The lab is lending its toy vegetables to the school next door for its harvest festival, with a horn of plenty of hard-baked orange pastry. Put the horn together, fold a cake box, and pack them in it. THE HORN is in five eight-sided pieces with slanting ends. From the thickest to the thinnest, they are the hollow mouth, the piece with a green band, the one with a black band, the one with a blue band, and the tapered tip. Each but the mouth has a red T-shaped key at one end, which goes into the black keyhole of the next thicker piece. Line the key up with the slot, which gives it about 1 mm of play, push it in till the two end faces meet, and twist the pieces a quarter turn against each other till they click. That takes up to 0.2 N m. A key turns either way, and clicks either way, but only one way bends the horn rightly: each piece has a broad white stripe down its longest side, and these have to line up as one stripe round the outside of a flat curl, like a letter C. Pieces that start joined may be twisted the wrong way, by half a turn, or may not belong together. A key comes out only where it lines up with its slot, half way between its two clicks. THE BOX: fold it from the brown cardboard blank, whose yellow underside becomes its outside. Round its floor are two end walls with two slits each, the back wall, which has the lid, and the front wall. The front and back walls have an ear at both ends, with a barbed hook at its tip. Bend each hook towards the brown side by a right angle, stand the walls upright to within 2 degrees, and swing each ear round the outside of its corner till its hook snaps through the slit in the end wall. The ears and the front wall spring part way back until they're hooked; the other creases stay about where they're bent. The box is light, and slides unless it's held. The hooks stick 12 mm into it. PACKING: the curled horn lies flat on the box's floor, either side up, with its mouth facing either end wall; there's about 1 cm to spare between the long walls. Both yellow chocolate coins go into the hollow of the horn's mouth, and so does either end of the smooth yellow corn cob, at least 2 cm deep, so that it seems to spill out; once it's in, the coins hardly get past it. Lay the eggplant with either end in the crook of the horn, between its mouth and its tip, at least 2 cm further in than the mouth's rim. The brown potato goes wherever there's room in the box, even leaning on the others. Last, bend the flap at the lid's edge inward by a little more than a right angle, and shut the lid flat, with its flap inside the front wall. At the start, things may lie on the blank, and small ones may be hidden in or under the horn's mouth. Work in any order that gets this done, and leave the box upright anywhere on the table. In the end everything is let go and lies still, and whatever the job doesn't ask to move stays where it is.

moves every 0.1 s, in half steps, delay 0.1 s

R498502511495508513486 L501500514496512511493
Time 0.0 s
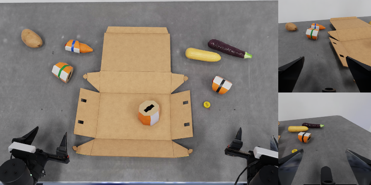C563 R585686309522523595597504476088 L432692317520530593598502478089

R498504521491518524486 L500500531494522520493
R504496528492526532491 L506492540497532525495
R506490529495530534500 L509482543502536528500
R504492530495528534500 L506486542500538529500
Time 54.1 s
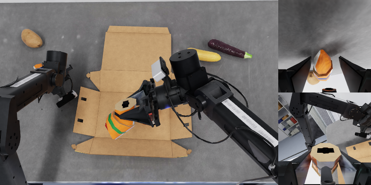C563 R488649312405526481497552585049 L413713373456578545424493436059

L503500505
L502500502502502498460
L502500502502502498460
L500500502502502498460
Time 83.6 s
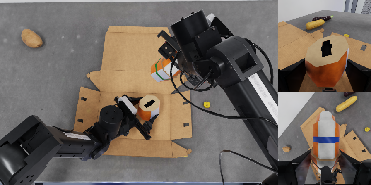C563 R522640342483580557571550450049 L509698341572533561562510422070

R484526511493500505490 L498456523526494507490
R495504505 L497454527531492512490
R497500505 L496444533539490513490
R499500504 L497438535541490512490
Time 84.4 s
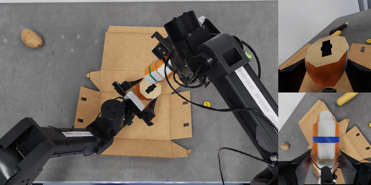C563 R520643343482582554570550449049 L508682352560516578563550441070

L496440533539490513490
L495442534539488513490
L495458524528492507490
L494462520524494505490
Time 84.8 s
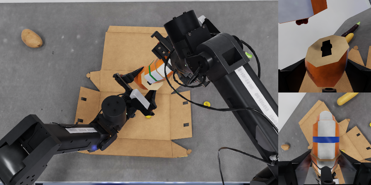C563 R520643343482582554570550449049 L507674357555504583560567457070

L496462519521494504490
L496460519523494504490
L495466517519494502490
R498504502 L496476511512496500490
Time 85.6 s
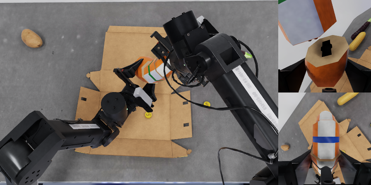C563 R520645345482582555570550449049 L507669360552496585558575468070

R497510505 L496488503
R498504502 L498488500
L500490500
L500494500
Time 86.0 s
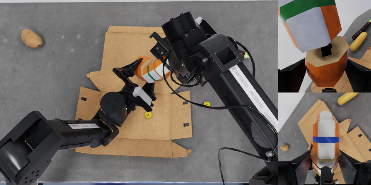C563 R519646346482582555570550449049 L506668361552495586558575469070

hold
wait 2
R500506502
R501512506497500496490
R500514510
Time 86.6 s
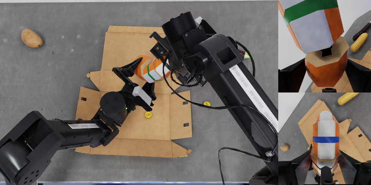C563 R519647346482582554570549448049 L506668361552495586559575469070

R500514510
R501508506
R501502504
hold
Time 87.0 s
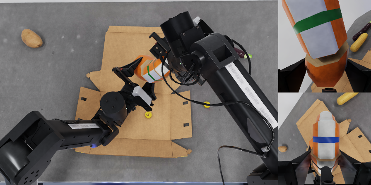C563 R519649347483583553570548448049 L506668361552495586559575469070

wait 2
R498502502500502498490
R497502505500504498490
R497508507
R500512508
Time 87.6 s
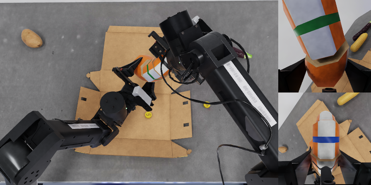C563 R519649348483583554570548447049 L506668361552495586559575469070

R501510506
R500510508
R500510508
R499510506
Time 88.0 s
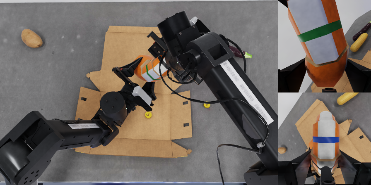C563 R518651349484583553570548447049 L506668361551495586559575469070

R501508504
hold
hold
hold
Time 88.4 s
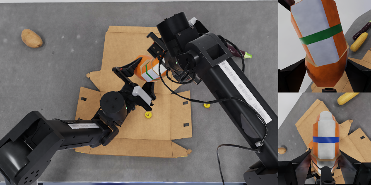C563 R518652350484583554570548447049 L506668361551495586559575469070

R496500503502490491490 L504498499500514508490
R493496505505476483490 L508500500497526517490
R491494508507468476490 L510500500494534522490
R493496505507466474490 L514502497493536524490
R493498504507466472490 L513506495493538524490
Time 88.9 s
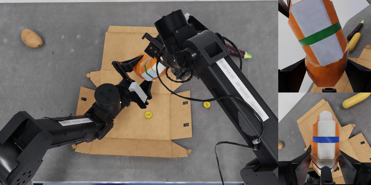C563 R516651351483582554582543461049 L507668362565504576545579458070

R490500502507464472490 L513506493495538524490
R490500500507464472490 L513506493493538526490
R490500500505464473490 L513506491493538526490
R487500498505462473490 L513506491493538524490
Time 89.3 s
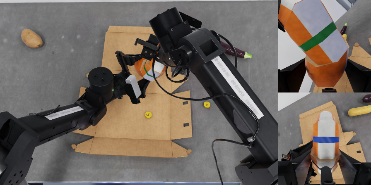C563 R514649353483582555593531482049 L509668362578517560523582447070

R487504496505462473490 L512510489493538524490
R487504495505462473490 L512510489493538524490
R484506493505462473490 L512510487491538524490
R488508492500474482490 L507512486493526516490
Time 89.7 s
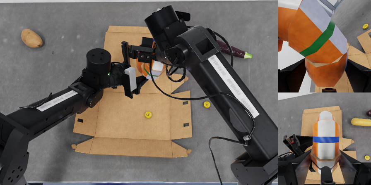C563 R512648353483582555598520501049 L511668362585529543502582442070

R493510493498486490490 L504510487495514507490
R497510495497494495490 L504506491496506503490
R497506496 L503502495
R497504496 L503502495
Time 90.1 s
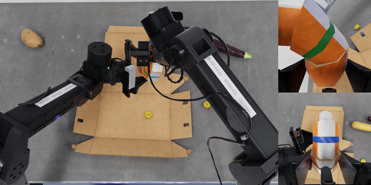C563 R511649352483582554599514509049 L512669361587534537494580441070

R497504496 L503502495
R500504498 L503502495
hold
hold
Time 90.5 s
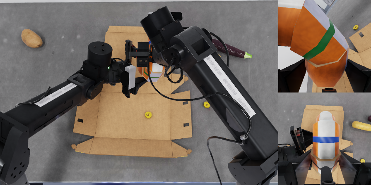C563 R511649352484583554599514509049 L512670360587534536493580440070

hold
R498502498500500500520
R500502498500500500520
R498500500500500500516
R501496504
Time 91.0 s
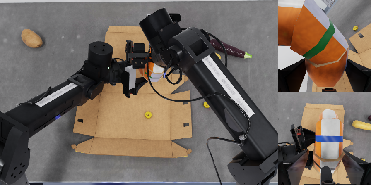C563 R511650352484583553599513510067 L512670360587534535493580440070

R502496502 L496500503
hold
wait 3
R510478480
R519456462
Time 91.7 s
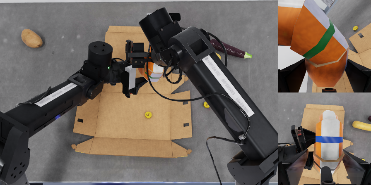C563 R511650351484583553599513510067 L512670360587534535493580440070

R518458466
R529488470498502498478
R543522471495504495478
R551540478495504495487 L481500506489500496490
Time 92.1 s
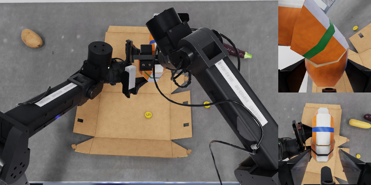C563 R515645346484584553599513510053 L512670360587535535493579440070

R561548488497504495500 L461492510481500487490
R562556494496506491500 L453490511476500484490
R554556493496504493500 L453488509475500485490
R542546496500500498500 L461496500471502485490
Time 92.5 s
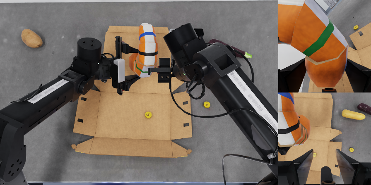C563 R526656342489587549599509506046 L505669363588533533498573432070

R542544496 L459496498471502485490
R540546494500500500500 L461494500471500487490
R540548494500500500500 L467496498471500487490
R538546495500500498500 L471498498471498489490
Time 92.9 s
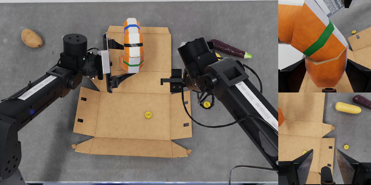C563 R535666340492588547600507504046 L497669364591531529505561421070

R540548496500500498500 L479498498472496491490
R540548494500500500500 L489500498470494494490
R540548496498500500500 L496498499470494494490
R540546496498498500500 L498500500471492496490
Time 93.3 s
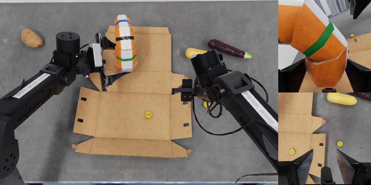C563 R545679338495590544600505502046 L493669364591532528512544411070

R540550496500498498500 L500502500471490496490
R540548494500498498500 L502506502471490498490
R534542497 L503508504473490499490
R528532498502500500500 L504506501477492498490
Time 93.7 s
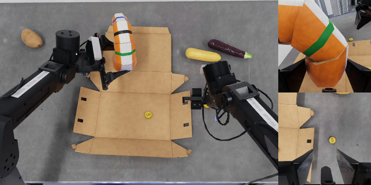C563 R554689336497591542600503501046 L492669365590534528519529406070

R520524500 L504508499482492500490
R516520501500498502500 L504508499484494499490
R515516501 L504506501488496500490
R508512500500498502500 L504504501490496500490
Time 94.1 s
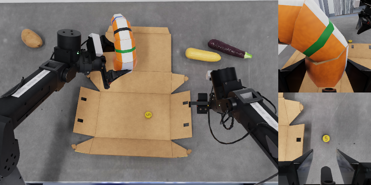C563 R558694336498591541600502500046 L492670365589536528523519405070

R504510501 L504504499492496500490
L504506501482492500490
L505508503469486498490
R496498501 L505510503461482498490
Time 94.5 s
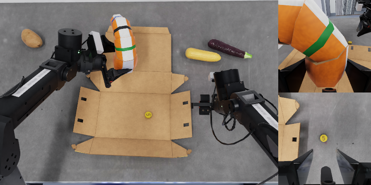C563 R559696336498591541600502500046 L493670366588538529527512404070

R496498501 L504512501459480498490
L502510502459478500490
L502510502459478500490
L502510502461478498490
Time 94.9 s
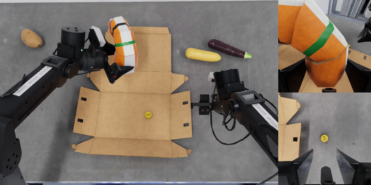C563 R559696336497591541600503501046 L493671366584545531540486410070

L502512502461478498490
L502512500461478498490
L502510500461476498490
L502510500463476499490
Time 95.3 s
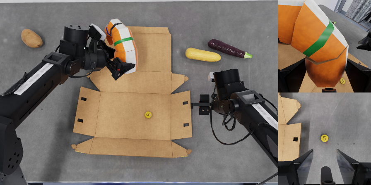C563 R559696336497591541600503501046 L492673366581550531552464422070

L502510500463474499490
L500508500476484501490
L502506500490492500490
L502504500
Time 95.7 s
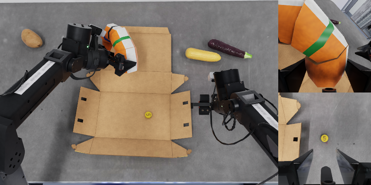C563 R559696336497591541600503501046 L492674366578555531560452435070

hold
hold
L500502500488492500490
L500504500476482501490
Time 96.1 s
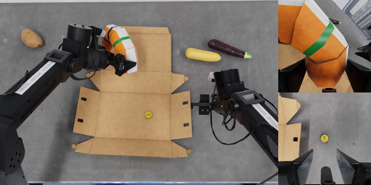C563 R559696336497591541600503501046 L492675366577556531561451437070

L498506498467476498490
L497510496463472499490
L495510495463472499490
L495510495463470499490
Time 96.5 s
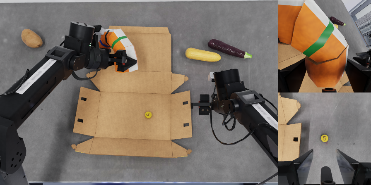C563 R559696336497591541600503501046 L492675365573561531569440459070

L495508495465470499490
L495510495465470501490
L495508493465470501490
L493510493465468501490
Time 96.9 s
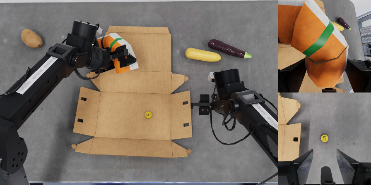C563 R559696336497591541600503501046 L491676363567567531573433485070

L492510491465468501490
L490510492467466500490
L490510492468466502490
L490508492468466502490
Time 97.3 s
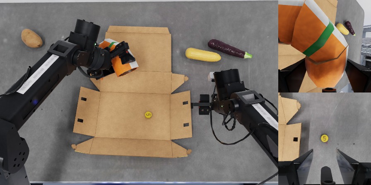C563 R559696336497591541600503501046 L490677362561573530573433513070

L490506490468466502490
L487510488468464502490
L487510488470462504490
L485508489470462504490
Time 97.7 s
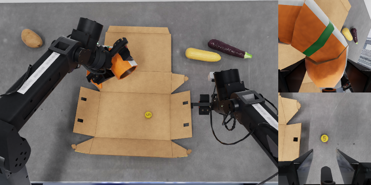C563 R559696336497591541600503501046 L488677359556578529567438540070

L485508487470462504490
L485510487470462504490
L489516484470464504490
L493520483470464504490
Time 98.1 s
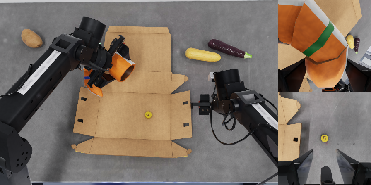C563 R559696336497591541600503501046 L487677357549583527556446563070

L498530480468464502490
L506538478467466500490
L509544476465466499490
L511548475465466499490
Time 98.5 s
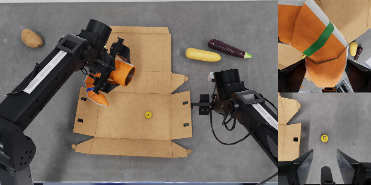C563 R559696336497591541600503501046 L489680354546586522543457579070

L513550471463466499490
L515548471465466501490
L506534478476478501490
L504530479478480502490
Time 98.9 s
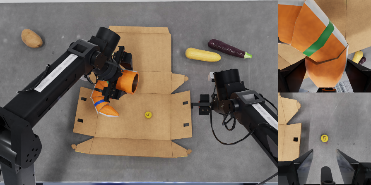C563 R559696336497591541600503501046 L492688350544589514524473593070

L502530481478480502490
L506532478476480503490
L502526481482486504490
L498522482484488503490
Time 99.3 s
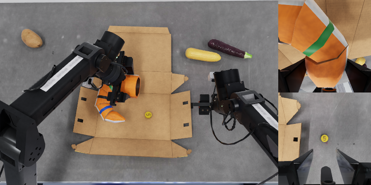C563 R559696336497591541600503501046 L494691348543590510514482597070

L498520482484488503490
L500522482484488503490
L500524482484490503490
L500524482484488503490
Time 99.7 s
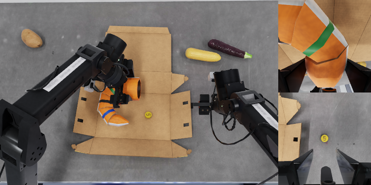C563 R559696336497591541600503501046 L495693346543590508509487599070

L500522482484488503490
L499516484489492504490
L496512489491498504490
L494510491493500504490
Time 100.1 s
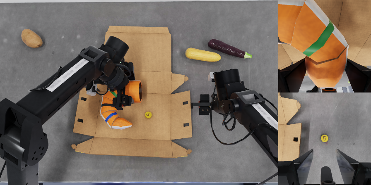C563 R559696336497591541600503501046 L496695345542590506504492600070

L494510491493500504490
L492508491495500503490
L492508491495498503490
L492506491
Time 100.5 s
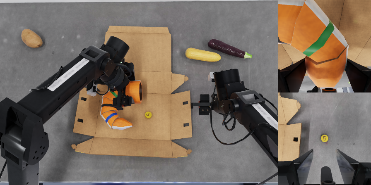C563 R559696336497591541600503501046 L496695345542591505504493600070

L495504495
L497502496
hold
hold
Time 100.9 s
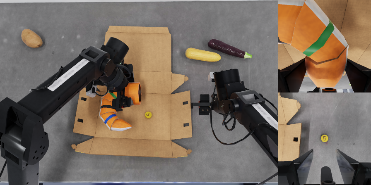C563 R559696336497591541600503501046 L495696344541591503503495600070

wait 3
L499516504501502504490
L497528507502502508490
L498534509502502508490
L497528507502502508490
L501522504
L502520502
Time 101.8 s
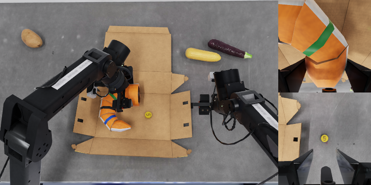C563 R559696336497591541600503501046 L494701345538593503503495600070

L502522502
L500522500
L500522502503502504490
L500520502
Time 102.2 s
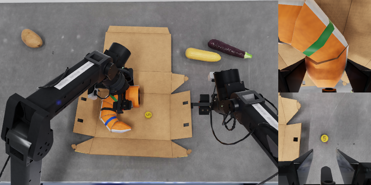C563 R559696336497591541600503501046 L494704345537593503503495600070

L502514502
L502508500
L502504500
L500504500
